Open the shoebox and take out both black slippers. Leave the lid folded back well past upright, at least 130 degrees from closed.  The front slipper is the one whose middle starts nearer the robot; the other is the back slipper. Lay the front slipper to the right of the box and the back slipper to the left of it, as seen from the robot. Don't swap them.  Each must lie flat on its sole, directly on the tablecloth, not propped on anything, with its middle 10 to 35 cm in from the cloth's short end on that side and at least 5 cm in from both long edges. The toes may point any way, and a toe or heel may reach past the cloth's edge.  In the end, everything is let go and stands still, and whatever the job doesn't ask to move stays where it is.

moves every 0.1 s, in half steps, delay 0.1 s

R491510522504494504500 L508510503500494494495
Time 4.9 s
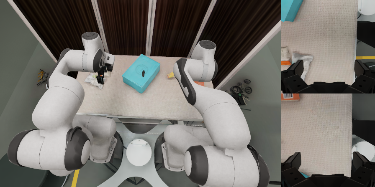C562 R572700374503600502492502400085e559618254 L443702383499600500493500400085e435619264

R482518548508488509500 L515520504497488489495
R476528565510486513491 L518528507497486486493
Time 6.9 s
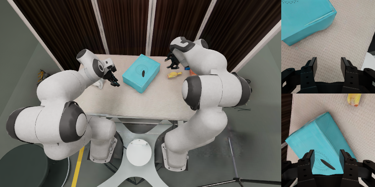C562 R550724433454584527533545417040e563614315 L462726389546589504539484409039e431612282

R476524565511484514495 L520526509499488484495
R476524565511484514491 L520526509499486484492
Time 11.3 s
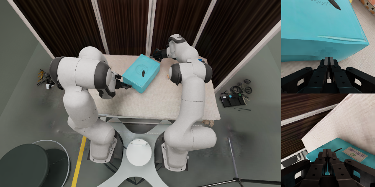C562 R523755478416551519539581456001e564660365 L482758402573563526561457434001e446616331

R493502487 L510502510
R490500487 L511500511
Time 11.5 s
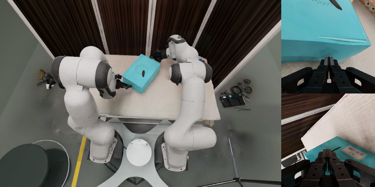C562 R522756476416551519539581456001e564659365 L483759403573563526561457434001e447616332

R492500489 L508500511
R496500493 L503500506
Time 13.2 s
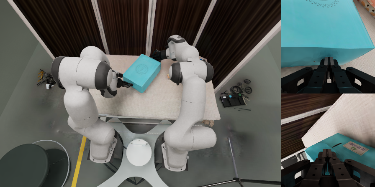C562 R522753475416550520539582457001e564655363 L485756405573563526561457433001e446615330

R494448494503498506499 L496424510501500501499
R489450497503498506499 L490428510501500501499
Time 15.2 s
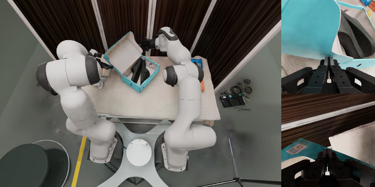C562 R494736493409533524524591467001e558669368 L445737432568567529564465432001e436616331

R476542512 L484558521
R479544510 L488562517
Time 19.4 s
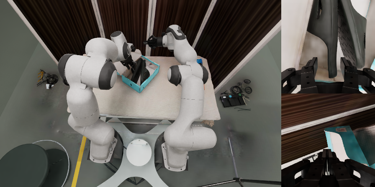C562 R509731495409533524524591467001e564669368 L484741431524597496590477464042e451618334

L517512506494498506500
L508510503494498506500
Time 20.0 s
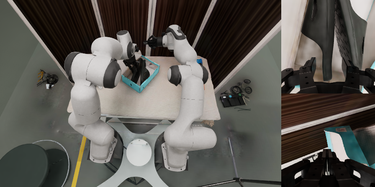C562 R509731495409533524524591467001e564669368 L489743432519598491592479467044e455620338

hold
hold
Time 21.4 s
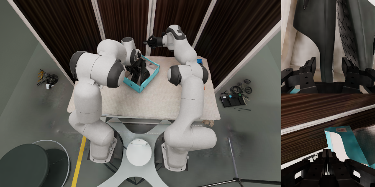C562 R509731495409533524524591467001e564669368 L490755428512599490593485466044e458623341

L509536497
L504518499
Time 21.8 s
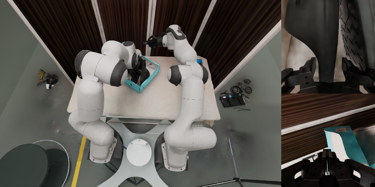C562 R509731495409533524524591467001e564669368 L491762427512599491593485466043e460626345

L501500499501500499460
L501500499500500500468
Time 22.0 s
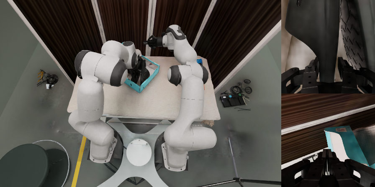C562 R509731495409533524524591467001e564669368 L491762427513599491593485466027e460626345

L500500500500500500477
L497500500500500500486
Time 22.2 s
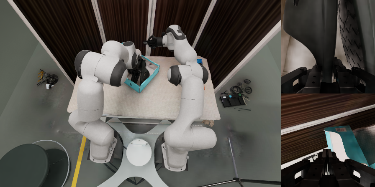C562 R509731495409533524524591467001e564669368 L491762427513599491593485466013e460626344

L497500500500500500489
L500500500500500500489
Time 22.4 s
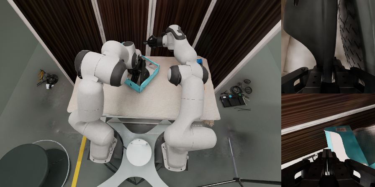C562 R509731495409533524524591467001e564669368 L491762427513599491593485466011e460626344

L500500500500500500489
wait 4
L501470499
L504440499
L506402497
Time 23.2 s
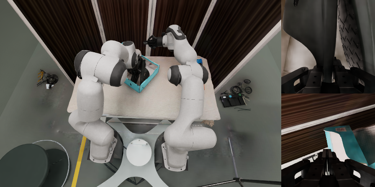C562 R509731495409533524524591467001e564669368 L491759427513599491593485466011e459624343

L504392496
L504396496
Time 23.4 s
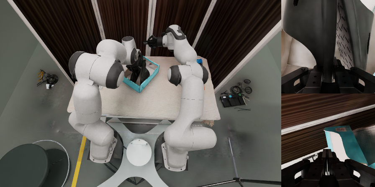C562 R509731495409533524524591467001e564669368 L492748427513599491593484466011e457621338

L504398499
L504410499
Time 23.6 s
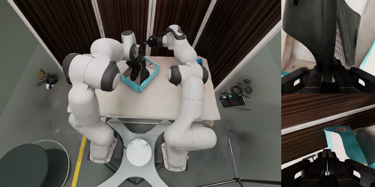C562 R509731495409533524524591467001e564669368 L492737427513599491593484466011e453618333

L504420499
L501462499
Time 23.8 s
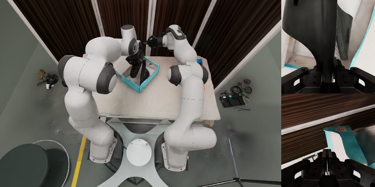C562 R509731495409533524524591467001e564669368 L493728427513599491593484466011e451616329

L500490500
L500508500
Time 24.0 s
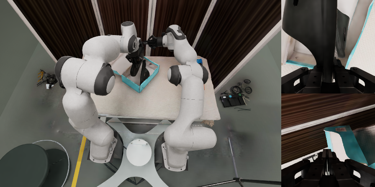C562 R509731495409533524524591467001e564669368 L493724426513599491593484466011e450615328

L503502503
L503498503
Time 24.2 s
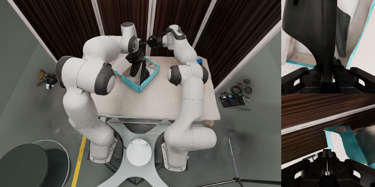C562 R509731495409533524524591467001e564669368 L492725426513599490593485466011e450615328

hold
hold
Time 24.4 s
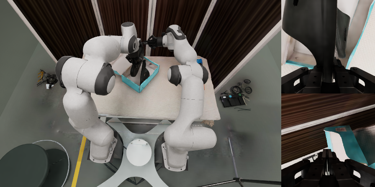C562 R509731495409533524524591467001e564669368 L493725427513599491593485466011e450615328

hold
L480488486498490507490
L459478470497480514490
L444468454495478518490
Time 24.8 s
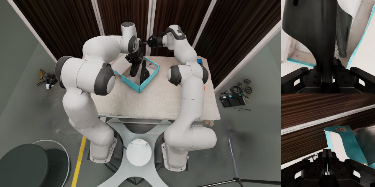C562 R509731495409533524524591467001e564669368 L492725426512599491594486469011e450615328

L446468455495478518490
L448474458494478520490
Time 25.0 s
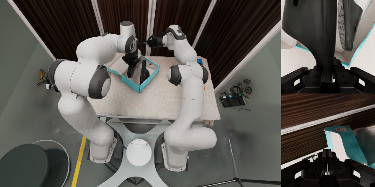C562 R509731495409533524524591467001e564669368 L485720421505599490598493479011e446613322

L450474460493476518490
L447472457493476518490
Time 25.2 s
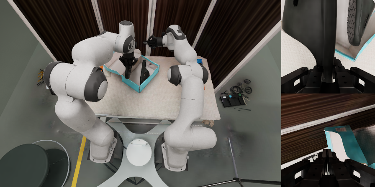C562 R509731495409533524524591467001e564669368 L481719418500599488599498485011e444612320

L444472457494478520490
L446478455494478520490
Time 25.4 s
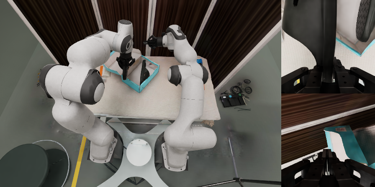C562 R509731495409533524524591467001e564669368 L474715412493599485600506497011e442611316

L448482455495476518490
L446488455495476518490
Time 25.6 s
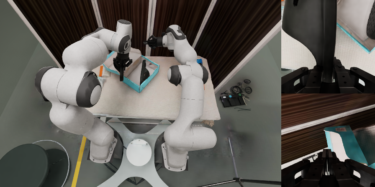C562 R509731495409533524524591467001e564669368 L468713408488598482599513505011e439611313

L444490454494476520490
L444494454493474521490
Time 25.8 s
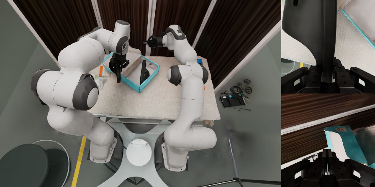C562 R509731495409533524524591467001e564669368 L463711404483596479597520514011e438610310

L446496455493474521490
L446502455494474520490
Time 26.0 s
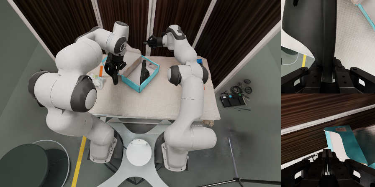C562 R509731495409533524524591467001e564669368 L457711399478594474593528523011e437610308

L444506454494474520490
L446512455494474520490
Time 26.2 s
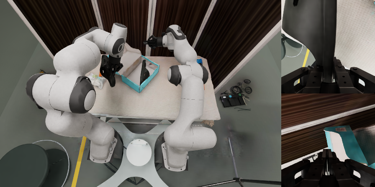C562 R509731495409533524524591467001e564669368 L451711394474592470588535531011e436610307

L446514455493476521490
L448516455494476520490
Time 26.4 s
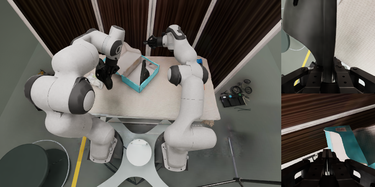C562 R509731495409533524524591467001e564669368 L445713390471589465582542538011e435610306

L448516455494476520490
L447516457494474520490
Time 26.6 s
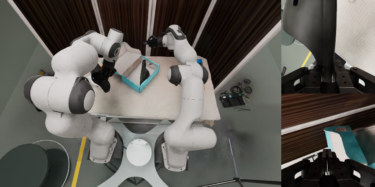C562 R509731495409533524524591467001e564669368 L440714385468586460575549545011e435610305

L446518455494474520490
L448522458494474520490
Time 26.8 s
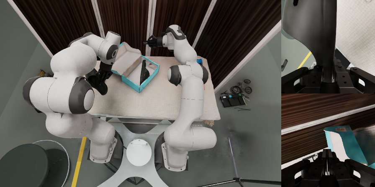C562 R509731495409533524524591467001e564669368 L435716381466582455566555550011e435610305

L448526458493474521490
L455534465491476520490
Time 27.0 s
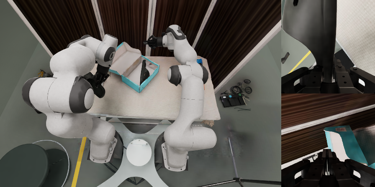C562 R509731495409533524524591467001e564669368 L429718376464579450557561555011e435610306

L462544470493476518490
L473558478496484513490
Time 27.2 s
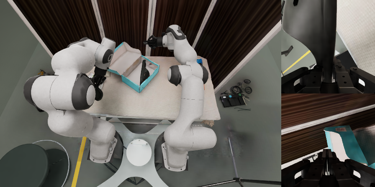C562 R509731495409533524524591467001e564669368 L425722373464575444547566558011e435610308

L479566484499494504490
L489570491500498503490
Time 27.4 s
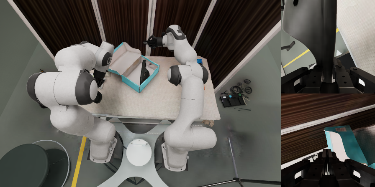C562 R509731495409533524524591467001e564669368 L422728371464573441542569559011e437611312

L494568494
L500570500500498503490
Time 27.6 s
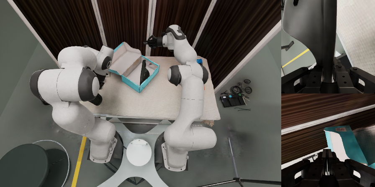C562 R509731495409533524524591467001e564669368 L421735370464572441541569560011e438611316

L501570501500496503490
R499502484499498484514 L500570500
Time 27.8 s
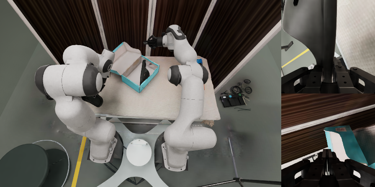C562 R509731495409533524524591467001e564668368 L421742370463572441539569560011e439612322

R496506467498494469500 L499572499499496501490
R492502455496492459505 L500572500499496501490
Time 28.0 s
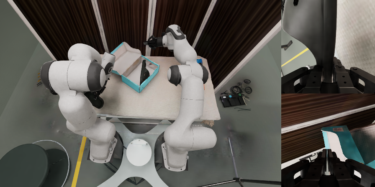C562 R509733493411539522531589467008e563666367 L421749370463572441538570561011e441614328

R489502455498490460500 L501570499497496503490
R496512456496492462500 L501560501
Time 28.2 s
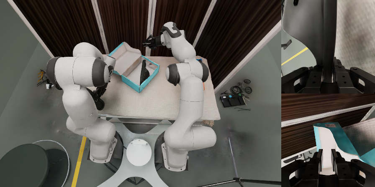C562 R508732489417552519545584468013e560659365 L421757370464571440537570561011e443617334

R498512458496492465500 L501550501
R498506458498492463509 L501528501
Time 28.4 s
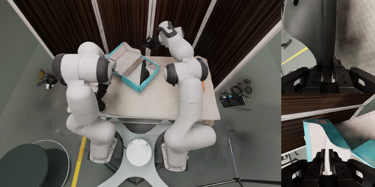C562 R508733486422560517554578468008e557655363 L421762370463570439536571560011e445619339

R495504457498492463509 L500512500
R498508458496492462510 L501502501500498500514
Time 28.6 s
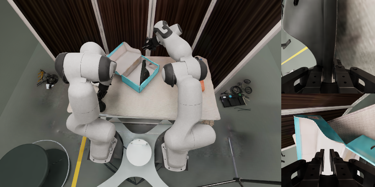C562 R507734481432572513567568470014e553650360 L421765370463570439536571560011e445621342

R496508456496490462500 L504502501500498500511
R498510458498492460507 L508506509499500499522
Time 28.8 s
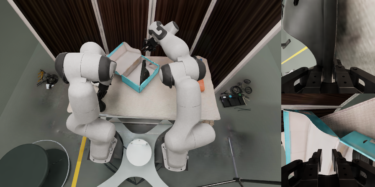C562 R507734477442581510577558472019e549647357 L421765370463571439536571561015e446621342

R499510459498492463505 L512512516499500499514
R499514459498492463508 L518518527499500499514
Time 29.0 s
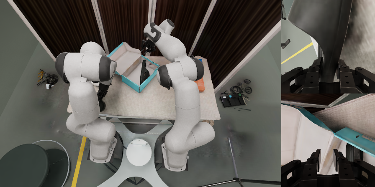C562 R506735473454588508585546475024e545644354 L422766371464571439536571561026e446622343

R501516460498492463505 L519520531500500500507
R499516462498492460508 L523506541
